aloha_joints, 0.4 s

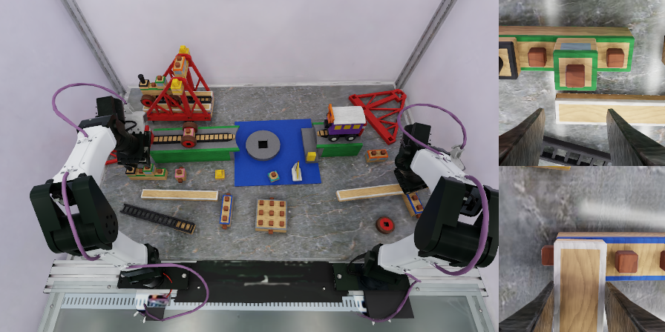R joints -18 88 50 -35 34 59, 258 -462 58, 7 -61 -79, -99 -14 2, 31. L joints 13 91 70 -49 4 13, 320 371 108, 35 0 -94, -2 -100 -1, 39. Camera -110 4 850, 49 3 -87, 1 -100 -3
[0.220, 1.587, 1.216, -0.848, 0.078, 0.218, 0.45, -0.319, 1.530, 0.872, -0.604, 0.597, 1.024, 0.36]

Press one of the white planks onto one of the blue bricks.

[0.220, 1.587, 1.216, -0.848, 0.078, 0.218, 0.45, -0.318, 1.525, 0.876, -0.612, 0.595, 1.028, 0.20]
